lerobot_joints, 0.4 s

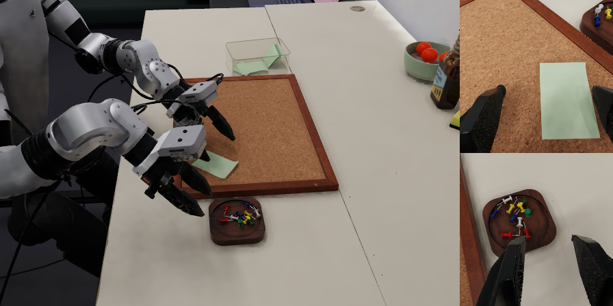R joints -25 -39 -18 -14 85 72 -60, 324 -286 78, 69 -26 -67, -34 -94 2, 39. L joints -52 -6 -31 18 -26 53 12, 362 -114 44, 63 -52 -58, -64 -77 0, 73. Camera 321 -738 549, 8 76 -64, 100 -10 0
{"right_j1.pos": -24.8, "right_j2.pos": -39.1, "right_j3.pos": -17.6, "right_j4.pos": -14.5, "right_j5.pos": 85.4, "right_j6.pos": 71.7, "right_j7.pos": -60.3, "right_grip.pos": 48, "left_j1.pos": -51.7, "left_j2.pos": -6.3, "left_j3.pos": -30.6, "left_j4.pos": 17.8, "left_j5.pos": -26.5, "left_j6.pos": 52.9, "left_j7.pos": 12.4, "left_grip.pos": 89}

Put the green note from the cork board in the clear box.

{"right_j1.pos": -16.0, "right_j2.pos": -35.8, "right_j3.pos": -21.7, "right_j4.pos": -25.9, "right_j5.pos": 85.6, "right_j6.pos": 68.7, "right_j7.pos": -63.4, "right_grip.pos": 49, "left_j1.pos": -53.3, "left_j2.pos": -8.0, "left_j3.pos": -31.5, "left_j4.pos": 20.8, "left_j5.pos": -26.2, "left_j6.pos": 50.8, "left_j7.pos": 12.7, "left_grip.pos": 88}
